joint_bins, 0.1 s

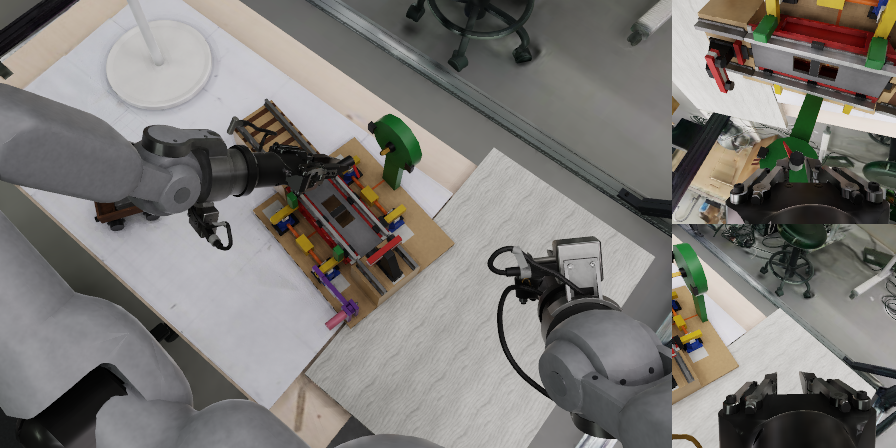R joints 76 69 -114 125 133 -7 28, 469 -5 246, 55 29 -78, 67 -71 21, 24. L joints 77 27 4 -124 63 22 -8, 429 307 182, 75 -37 -56, 18 92 -36, 17. Camera 91 35 1016, 29 24 -93, 64 -77 0

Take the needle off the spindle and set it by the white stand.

128 128 128 128 128 128 128 72 125 136 127 134 126 111 120 31
